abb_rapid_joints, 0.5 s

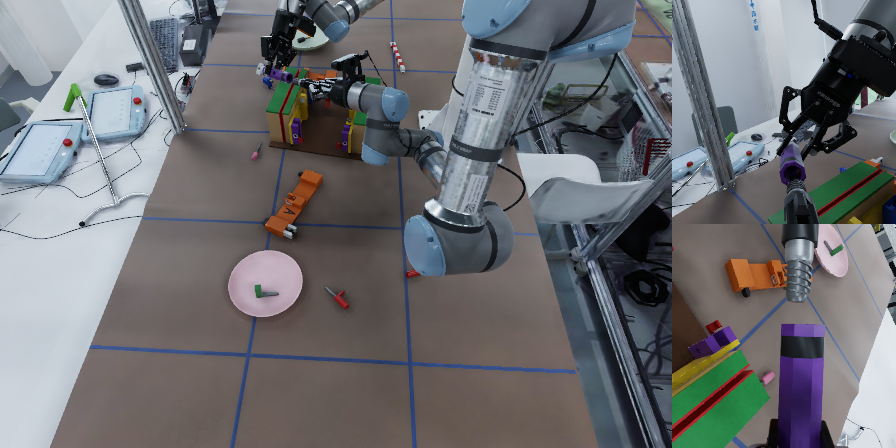R joints 46 -45 79 -38 119 -57, 625 -16 244, 29 63 -72, 58 48 66, 31. L joints -23 -111 -102 -164 -62 342, 494 91 279, 75 -60 -27, -65 -74 -15, 11. Camera 377 1112 1026, 3 -58 -82, -100 -4 0
T_ROB_R: MoveAbsJ [45.9,-45.5,78.6,-37.8,118.5,-57.4], vmax, fine, tool0;
T_ROB_R: g_MoveTo 31.2;
T_ROB_L: MoveAbsJ [-23.0,-110.8,-101.7,-164.3,-61.9,342.2], vmax, fine, tool0;
T_ROB_L: g_MoveTo 11.0;

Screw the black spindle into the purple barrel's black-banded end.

T_ROB_R: g_MoveTo 0.0;
T_ROB_L: MoveAbsJ [-22.6,-111.4,-100.5,-167.0,-60.3,345.1], vmax, fine, tool0;
T_ROB_L: g_MoveTo 0.2;
